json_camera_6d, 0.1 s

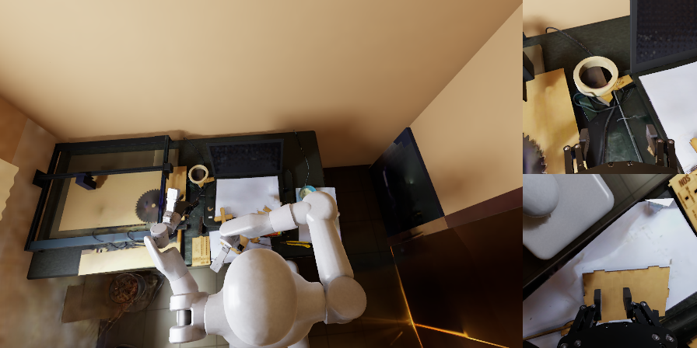R -124 348 1184, -4 47 88, -87 -45 20, 26. L -340 117 1177, 19 -49 85, 98 16 -12, 71. Camera 1268, -1 -41 -91
{"right": {"position": [-0.124, 0.348, 1.184], "rotation": [-0.488, 0.761, -0.427, -0.872, -0.447, 0.199], "gripper": 0.026}, "left": {"position": [-0.340, 0.117, 1.177], "rotation": [0.077, -0.859, -0.507, 0.979, 0.160, -0.124], "gripper": 0.071}}

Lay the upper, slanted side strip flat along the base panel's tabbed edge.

{"right": {"position": [-0.124, 0.354, 1.183], "rotation": [-0.481, 0.764, -0.430, -0.876, -0.434, 0.208], "gripper": 0.025}, "left": {"position": [-0.340, 0.117, 1.177], "rotation": [0.077, -0.859, -0.507, 0.979, 0.160, -0.124], "gripper": 0.071}}
